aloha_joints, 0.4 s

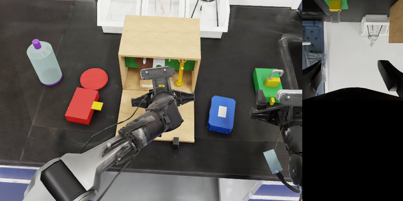R joints 0 90 -46 -1 -22 1, 461 -306 221, 96 -1 -27, 1 100 -1, 88. L joints -43 137 -120 44 51 -73, 519 -10 118, 73 5 -68, -14 99 -7, 11. Camera 17 -17 816, 56 4 -82, 7 -100 0
[-0.748, 2.397, -2.098, 0.760, 0.887, -1.279, 0.13, -0.002, 1.573, -0.799, -0.010, -0.380, 0.015, 1.00]

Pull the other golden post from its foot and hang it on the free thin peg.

[-0.750, 2.432, -2.070, 0.830, 0.897, -1.314, 0.00, -0.002, 1.573, -0.799, -0.010, -0.380, 0.015, 1.00]
